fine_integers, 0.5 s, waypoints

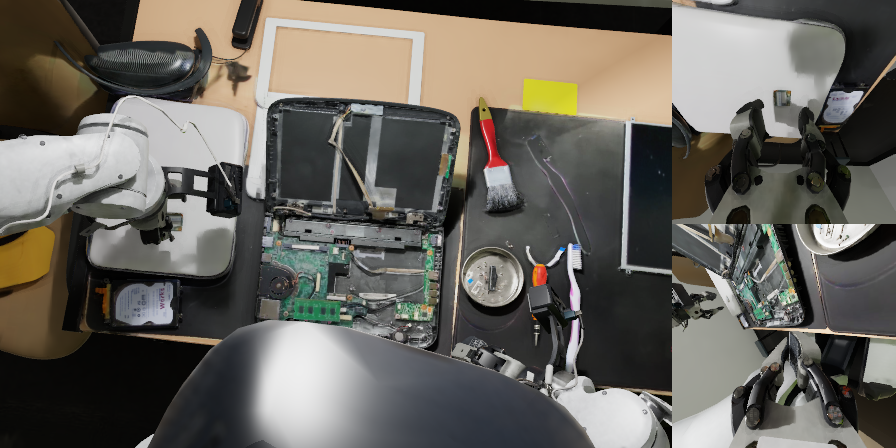R 241 -147 78, 24 71 -67, -21 -63 -74, 0. L 318 297 80, 1 0 -100, -96 -27 -1, 44. Camera 177 9 1024, 20 5 -98, 26 -97 0
24070,-14707,7761,-22767,3747,-1642,0,31810,29667,8043,-24980,18996,-80,4357

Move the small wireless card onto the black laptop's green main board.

24081,-14711,7758,-22772,3745,-1642,0,31767,29593,4725,-24966,19058,-41,4480
